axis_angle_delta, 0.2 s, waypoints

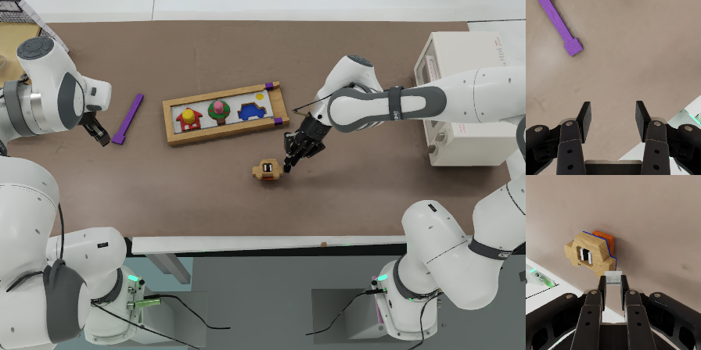R 314 -97 80, -38 47 -80, 7 -85 -53, 19. L 330 410 208, 1 0 -100, -73 -69 0, 49. Camera -241 -13 1200, 42 0 -91, -1 -100 0

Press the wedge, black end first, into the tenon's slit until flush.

right position: -0.6 1.2 1.0; rotation: 0.62 -0.55 0.55 15.4; gripper: 0.0
left position: 0.0 0.0 0.1; rotation: -0.28 -0.56 -0.77 0.2
